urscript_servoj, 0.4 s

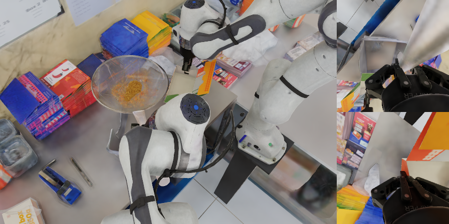R joints 27 -25 -22 -159 -13 135 -15, 366 -265 190, 1 0 -100, -49 87 0, 2. L joints -36 -74 -22 -169 0 114 -4, 209 121 335, 46 5 -89, 61 71 35, 31. Camera -115 354 1098, 37 -38 -85, -72 -69 0
servoj([0.4733, -0.4402, -0.3911, -2.7698, -0.2205, 2.3561, -0.2618]) # right
rq_move(249) # right
servoj([-0.6361, -1.2852, -0.3909, -2.9499, 0.0070, 1.9901, -0.0649]) # left
rq_move(166) # left

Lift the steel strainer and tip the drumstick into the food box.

servoj([0.4743, -0.4478, -0.3529, -2.7678, -0.1994, 2.3350, -0.1635]) # right
rq_move(254) # right
servoj([-0.6091, -1.3583, -0.3590, -2.9365, 0.0666, 1.9903, -0.0150]) # left
rq_move(255) # left
